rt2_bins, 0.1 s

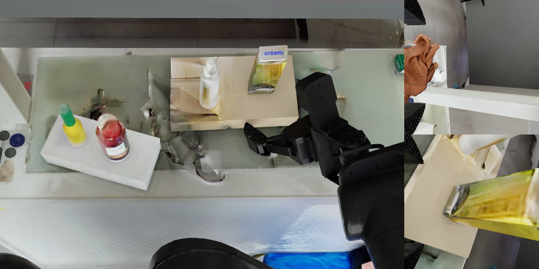R 417 -374 13, 66 38 -65, 50 -87 1, 105. L 260 222 164, 95 -15 -27, -15 -99 1, 105. Camera 5 -214 857, 40 -4 -92, -2 -100 3

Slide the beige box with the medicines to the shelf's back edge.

0 129 133 128 128 128 128 0 128 128 128 128 128 128 0
